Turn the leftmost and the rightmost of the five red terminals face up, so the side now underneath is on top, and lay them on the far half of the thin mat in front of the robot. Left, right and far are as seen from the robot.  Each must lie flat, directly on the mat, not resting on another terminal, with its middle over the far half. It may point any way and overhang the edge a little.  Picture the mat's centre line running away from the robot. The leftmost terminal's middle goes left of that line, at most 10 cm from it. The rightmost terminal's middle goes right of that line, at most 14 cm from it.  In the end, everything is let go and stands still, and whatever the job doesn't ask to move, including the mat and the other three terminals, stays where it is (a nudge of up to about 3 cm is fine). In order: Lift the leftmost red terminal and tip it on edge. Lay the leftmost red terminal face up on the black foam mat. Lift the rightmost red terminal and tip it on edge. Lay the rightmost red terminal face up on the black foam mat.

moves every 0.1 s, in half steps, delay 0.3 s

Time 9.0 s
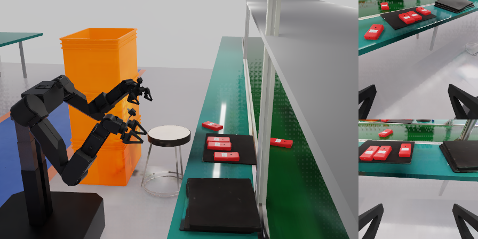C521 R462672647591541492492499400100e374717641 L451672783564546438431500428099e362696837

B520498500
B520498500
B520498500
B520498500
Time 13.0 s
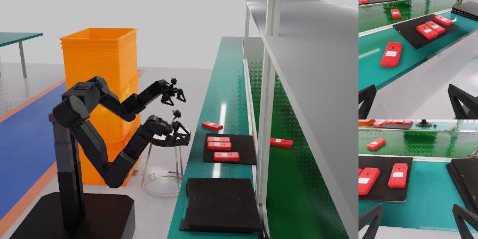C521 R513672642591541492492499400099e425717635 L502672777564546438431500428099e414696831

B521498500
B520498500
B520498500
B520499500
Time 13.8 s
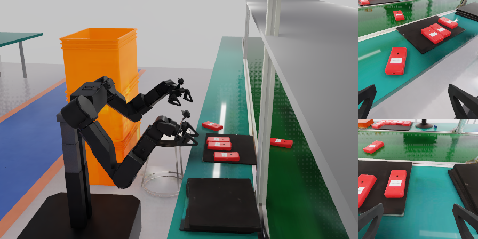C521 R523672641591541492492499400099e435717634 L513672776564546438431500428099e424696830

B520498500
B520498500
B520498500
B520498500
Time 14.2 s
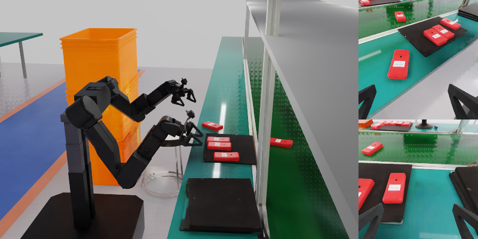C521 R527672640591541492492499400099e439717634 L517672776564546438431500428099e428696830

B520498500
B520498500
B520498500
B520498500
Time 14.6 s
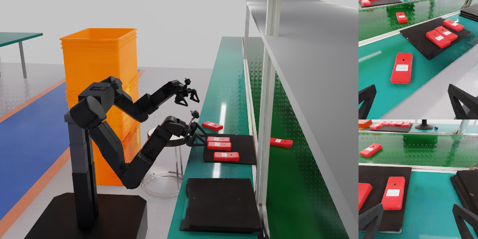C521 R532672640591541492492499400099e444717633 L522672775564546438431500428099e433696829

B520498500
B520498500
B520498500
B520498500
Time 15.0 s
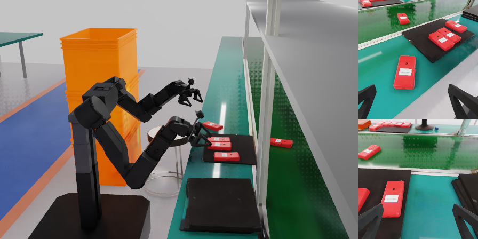C521 R537672639591541492492499400099e449717633 L527672775564546438431500428099e438696829

B521498501
B521498501
B521498500
B520498500
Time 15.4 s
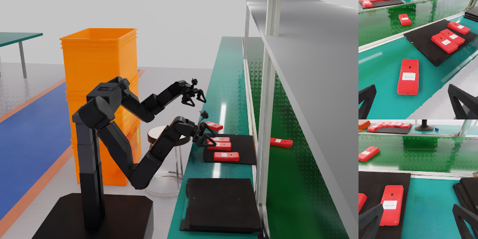C521 R543672638591541492492499400099e455717632 L533672774564546438431500428099e444696828

B515499500
B510499500
B505499500
hold
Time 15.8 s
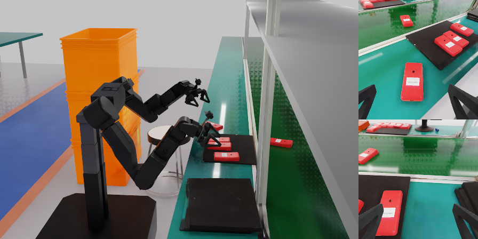C521 R548672638591541492492499400099e459717632 L538672774564546438431500428099e448696828

hold
hold
L502504498502500502500
L504506498506502506500
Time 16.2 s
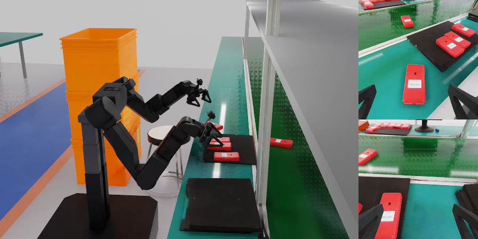C521 R548672638591541492492499400099e461717632 L538672773564546438431500428099e450695828

L509516491513502513500e515462517
L515524489519500519500e524446522
L515534491526502522500
L519534489524502520500
L523536484519500519500e538456503
L523538482517500517500e535452505
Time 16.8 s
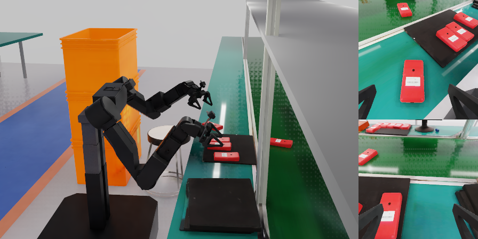C521 R548672638591541492492499400099e461717632 L540678770555563445429500430099e455688830

L515534489517502515500
L516524501513498511500
L516518497509498507500e518466505
L511518491506500506500e515460509
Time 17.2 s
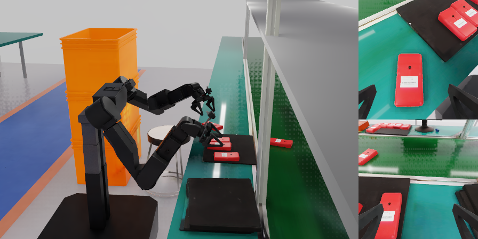C521 R548672638591541492492499400099e461717632 L543685766546574451428500431099e462681830

L506516500508500505500
L509510509506498506500
L510508505
L510510497e505474508
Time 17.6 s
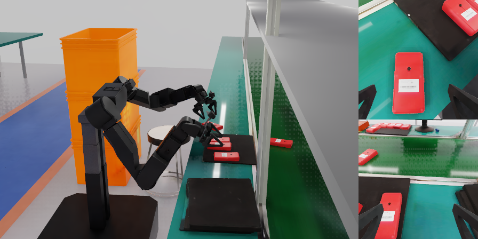C521 R548672638591541492492499400099e461717632 L545688764543578454427500431099e465677830

L506510498e503468510
L503506508
L505500512
L505496508
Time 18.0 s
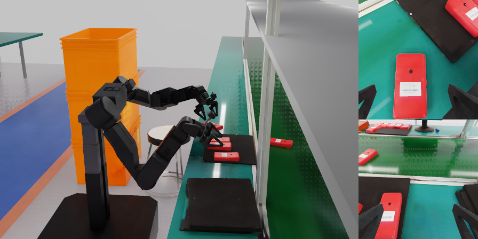C521 R548672638591541492492499400099e461717632 L546691762541580455427500432099e466675830

L503496508e496486506
L503496508e498486506
L501496510
L503496508
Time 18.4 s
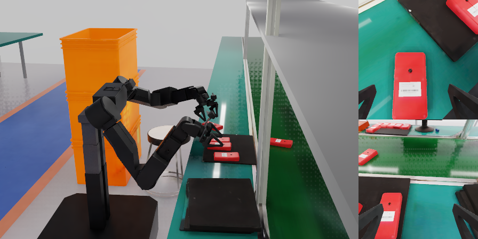C521 R548672638591541492492499400099e461717632 L547691762542579455427500431099e466673830

L501496508
L501496508
L503496508
L501496508
L501496508
L501496508
L501496508
L501496508
L500498506
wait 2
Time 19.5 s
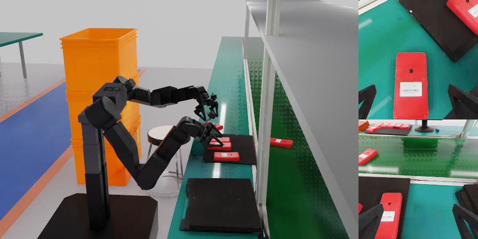C521 R548672638591541492492499400099e461717632 L547691763542579456428500431099e466672831

hold
L502502500
hold
L508510495
L511518491
L517532483e513502489
L520540476500498500500e519506485
Re497496484 L520544472
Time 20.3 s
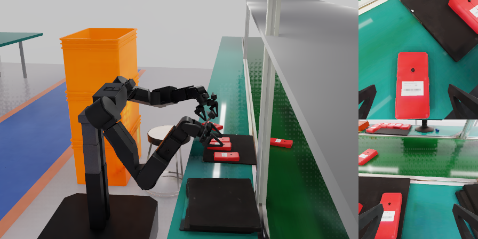C521 R548672638591541492492499400099e461717632 L548692764542579456428499430099e467672831

Re497496482 L521540464
L518538467
R500500504 L512536473
R502500506 L507526481
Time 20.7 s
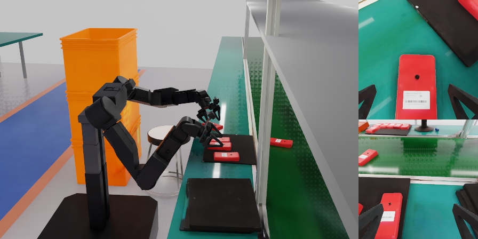C521 R548672637591541492491500400099e461717631 L552698761544579457429500429099e469673829

R502500506 L503518484
R500500504 L499514486500502500460
R500500504e497498490 L499514484500502500460
Re497498490 L497514484500502502460
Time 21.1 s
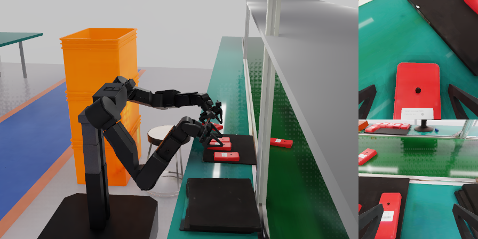C521 R548672637591541492491499400099e460717629 L554701760544579457430500429092e471674827

L497514486500502502460
L497514486500502502460
L497514486500502502460
L497512484500502502460
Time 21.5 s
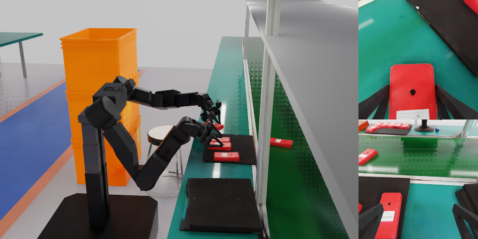C521 R548672638591541492491500400099e460716628 L554701759544579457429501429060e471674827

L497510486
R500498502502498500500 L499508484
R496498506506498500500 L499494484
R494498506510498501500 L497482484498502500490
R491494517518494503500 L499462484492502497490
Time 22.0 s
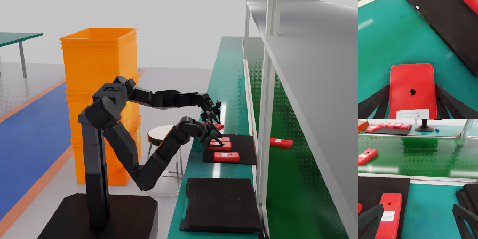C521 R548672638591541493493500400099e460716628 L554701759544579457429501429060e471674827

R488490523524494500500e505500510 L499444482486502495490
R484480533532492500500e509500515 L502430480477498494490
R481480540532490502500 L500424472469498492490
R480476548536490499500 L495438464465496495490
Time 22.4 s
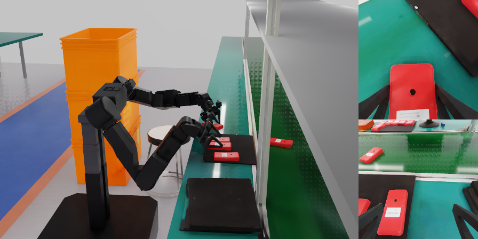C521 R547673641590544501496512401099e461717630 L554698759542578454430496429060e471674827

R476476554538488499500 L493454460464494499490
R474476552538490501500e508500521 L486476451464496505490
R474476550538490501500e507498510 L486488445465496511490
R474476550530488500500 L485484429463498511490
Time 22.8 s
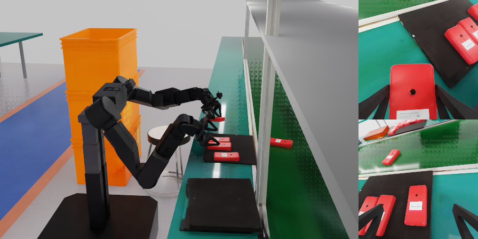C521 R543670652587544522503540409099e462717635 L555686756547565440436477426060e470676826

R474476552534490499500 L484478425463498511490
R473476562538488501500e506504530 L482472427465500511490
R472478554538488501500e501502518 L485466429465498511490
R471482546530490500500 L485460429465498511490e515550455
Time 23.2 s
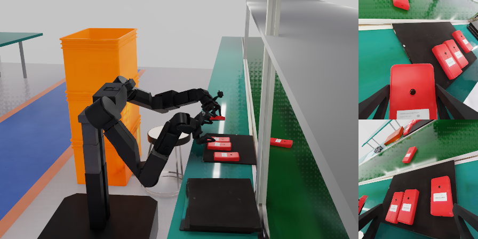C521 R538667663584538540508563423099e463718640 L554683747545553428445453431060e471682823

R472484552534490501500 L480456427465500509490e516552451
R471484562540486503500e495510542 L480452427463498509490
R470490554540488505500e488512531 L481450431465496511490
R471498542531492506500 L481446433465498511490
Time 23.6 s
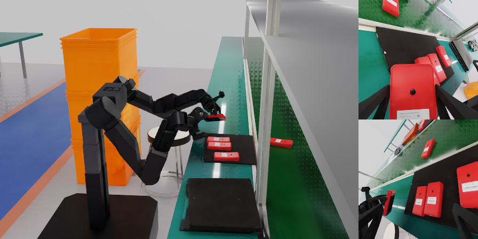C521 R534663672580528552513578438099e464719645 L554678738545542421454435440060e473687817

R468496555536488505500 L479444431463498509490
R470492556540486505500e478518560 L481444433463498509490
R473494544540490505500e473518546 L479446435463498509490
R482502525529494506500 L479450437463496509490
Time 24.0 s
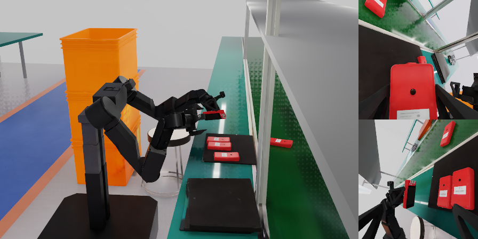C521 R528659686573512568515593468099e463721655 L554669727547526416468416457060e477695807

R480500534531490506500 L477454439465498509490
R489500519522496504500 L479470457478502504490
R497504512514498505500e484510503 L481472465478500504490
R501504510512498503500e489510485 L488474471475494508490e497540436
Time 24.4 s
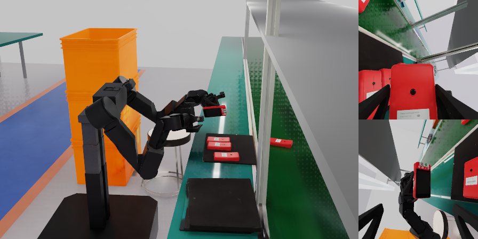C521 R525658693567499574514598489099e460723663 L553662718549511414478406475060e480701796

R502510506506500502500 L481474461474500504490e497540432
R503510516506498504500 L479476463478500502490
R507510520506500504500e494504494 L487482483482496503490
R507508519e497504482 L485480481482500503490
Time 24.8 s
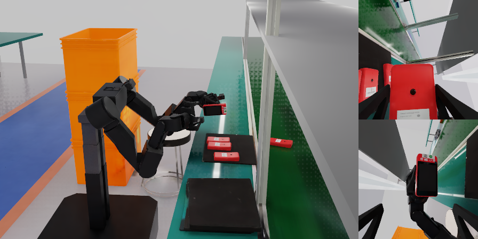C521 R525656695567493574514599496099e459723666 L552659713551504414483402486060e480705789

R507520510496498506500 L482482479486502501490
R512518505498500506500 L485484483488500499490
R511510513 L485484487486500501490
R511506513e502500478 L483486485486500501490
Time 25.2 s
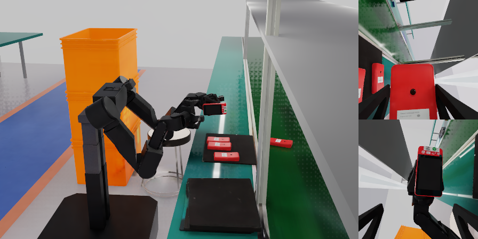C521 R526656697567491574515599499099e459723665 L552657711554499416488401493060e480708782

R507504510e502500468 L485488487490500499490
R506512498 L485490489494502498490
R506504496 L487490493494502498490
R502502502 L486488495494502496490
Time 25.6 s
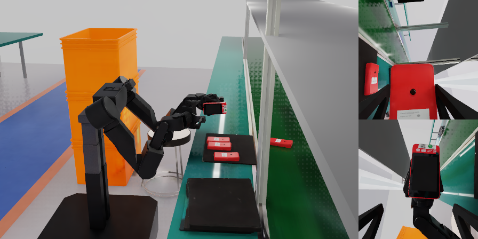C521 R527657700566492575513599500099e459723663 L552656709555496416490401498060e480710779

R502500504 L485488493496502496490
R502500504 L487490493
R502500504 L485490493
L487490493
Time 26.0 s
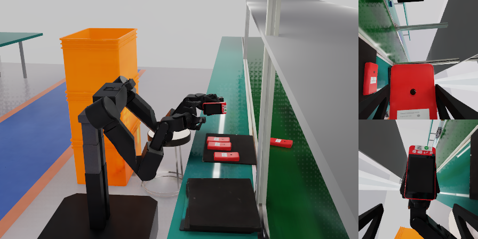C521 R528657699567493574513599498099e459723660 L552656710555496416490401498060e480710778

L487490493
L487490493
L487490493
L487490493
L489492493
L494496496
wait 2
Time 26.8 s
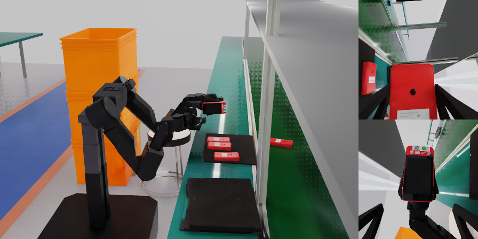C521 R528658699567493574512599499099e459723661 L551655709554494416489401500060e480710777

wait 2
R502500500
R504500502
R510500505
R517500511e507496481
R524500522e513492481
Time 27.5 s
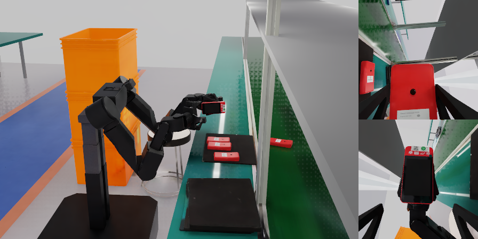C521 R528658700567493574512599499099e460723661 L550655709554494416488401500060e479711777

R528504522
R532504524
R530502528
R522500528e513490489
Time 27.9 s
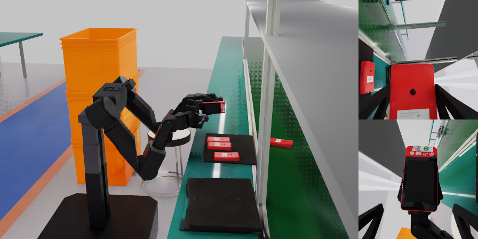C521 R532657704567492574513599499099e462722660 L550655709554494416488401500060e479711777

R520502521e512492477
R510506505
R510508495
R504506498500500500460
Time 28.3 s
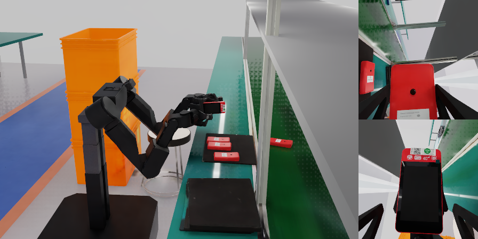C521 R537655710566491575513599500099e464720661 L550655709554494416488401500060e479711777

R504504496500500500460e499500480
R502506496500500500460e499500480
R501508492496502498460
R501506492498502500460
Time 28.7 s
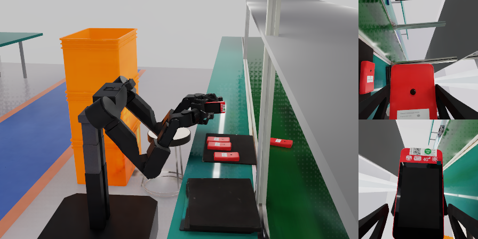C521 R538656710566491575512599501062e465719659 L550655709554493416488401500060e479711777

R500506494498502500460
R501506492498502500460
R499506492 L500502500500500500540
R501506492 L500502500500500500540
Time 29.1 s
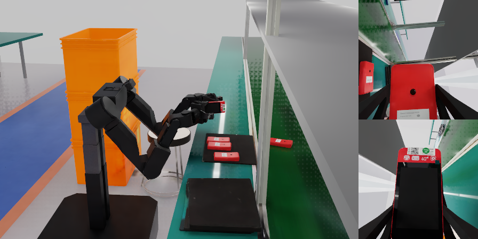C521 R538656710566491575513599501061e465719658 L550655709554493416488401501060e479711777

R499504492 L500502500500500502535
R500502494 L500504500500500502514
R500502494
R500502494
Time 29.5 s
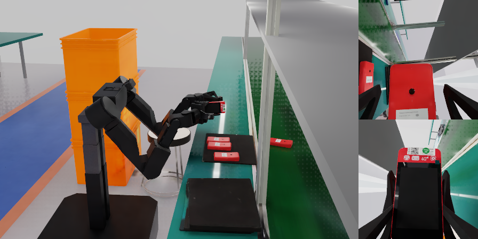C521 R538656710566492575512599501061e465719658 L550655709554493416488401500098e479711777

R499502492
R499502492
R500502494
R500502496 L501500510
R500502496e504496470 L499500518
R502502496494500500490e511490459 L501502536
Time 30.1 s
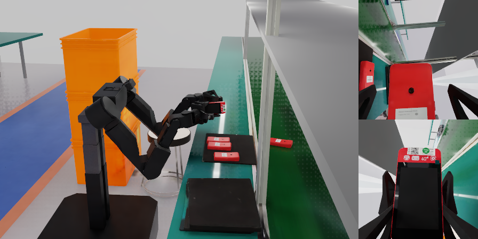C521 R538656710566492575512599500061e466719656 L550655709554493416488401500099e479711777

R505504492486502499490 L500504550
R512490493482504499490 L504508574
R512490499476502502490 L503506588
R510486495484500497490 L503506560
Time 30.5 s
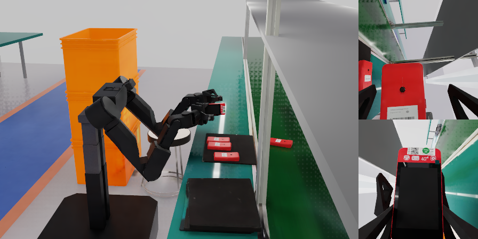C521 R539659709567497574510599495061e468716652 L550654714553492415488401502099e478711780

R517490491478502500490e539454453 L502506558
R524504494468504504490e550436444 L497504564
R535492489460504501490 L504506578502494500500
R541490489460504503490 L505504568
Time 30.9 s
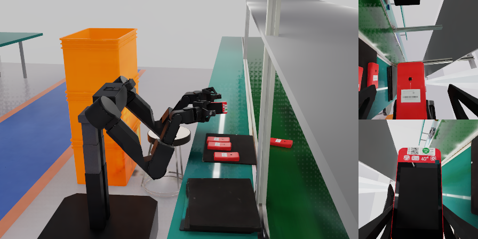C521 R541658709567511573507598479061e476707644 L549654725552492415489401502099e475711787

R544496495460502503490 L503506542
R551502488458504505490 L505508534
R553512482458506505490 L506508524e496500506
R555514482458508505490 L505510518e498502502
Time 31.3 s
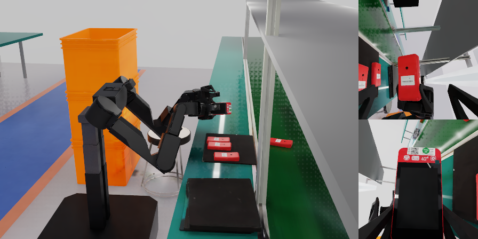C521 R548658709567532567504588453061e486691635 L549654734554491416487401502099e473711792

R553528484458508507490 L509506511
R555536484460506505490 L507510508
R553548482460506505490e518442503 L507510508
R554558476460508505490 L507510508
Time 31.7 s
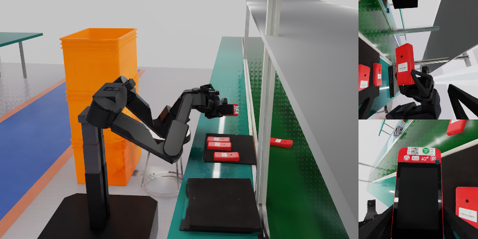C521 R557661708567551554500573432061e492676632 L548653736554491416487401502099e472711793

R533536487476506504490 L507510508
R531532488476506504490 L507508508
R538538493470504502490 L504506506
R534532497474504502490 L504506504
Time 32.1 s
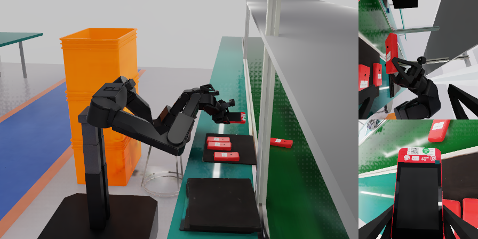C521 R566674705566566536494553415061e496664633 L548654736554491416487401502099e472711793

R530540496474504504490 L504506504
R535548491468504504490 L504506504
R530530496476504502490 L504504504
R526528498474504502490 L504504504
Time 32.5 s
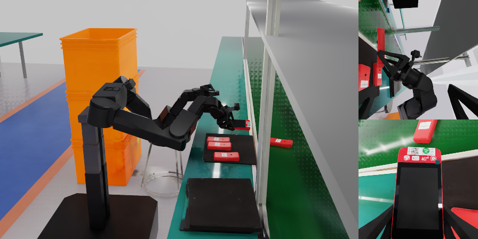C521 R571681704564573524492538408061e498659637 L548654736554491416487401502099e472711793

R530536494468504502490 L504504504
R530534496466504503490 L504504504
R522530496470504504490 L504504502
R517522493480504502490 L504504502
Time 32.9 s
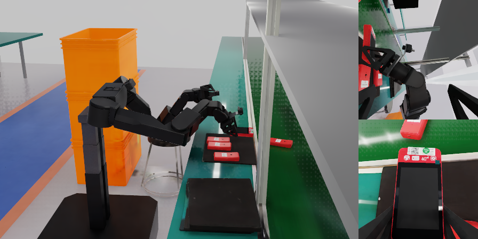C521 R577692703562579505489515402061e500655645 L548654736554491416487401502099e472711793

R516516495486504499490 L504504504
R510516497492502499490 L504504504
R504516502 L504504502
R500518502e498524504 L504504502
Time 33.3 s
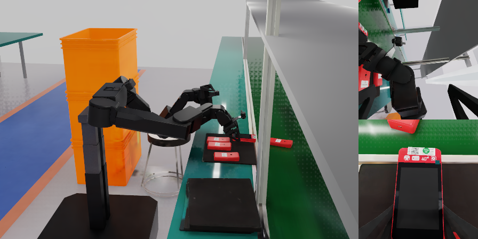C521 R579698702560580494488501401061e501652652 L548654736554491416487401502099e472711793

R498518502e498524502 L502502502
R492530507 L502502502
R495524508
R499520508
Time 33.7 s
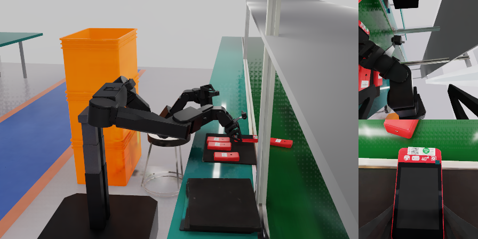C521 R580699701561579491488499401061e501653653 L549654736554491416487401502099e472711793

R499516508
R496516506
R496512506
R497510508
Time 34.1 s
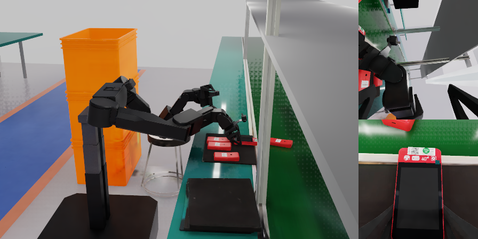C521 R580702701561579492488499401061e501655653 L549654736554491416487401502099e472711793

R496508506
R496508506
R497508508
R496508506
R496508506
R497508508
R496508506
R497508508
R497508508
R496508506
R496508506
R496508506
R496508506
R497508508
R496508506
R496506506
